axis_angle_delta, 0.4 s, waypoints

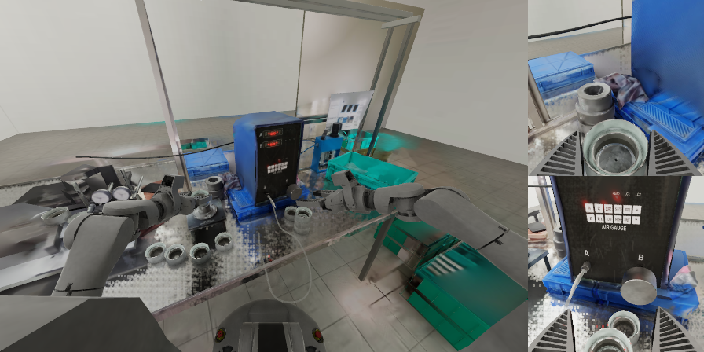R 355 -150 169, 67 56 -48, 64 -77 0, 94. L 360 285 178, 88 -17 -44, -21 -98 -5, 77. Base. Camera -233 27 612, 87 0 -50, 0 -100 0

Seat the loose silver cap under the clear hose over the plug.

right position: 0.0 0.0 0.0; rotation: 0.12 0.97 0.19 0.1; gripper: 9.5
left position: 0.7 0.0 -0.6; rotation: 0.03 0.92 0.39 0.3; gripper: 5.5
base: 0.0 0.0 0.0
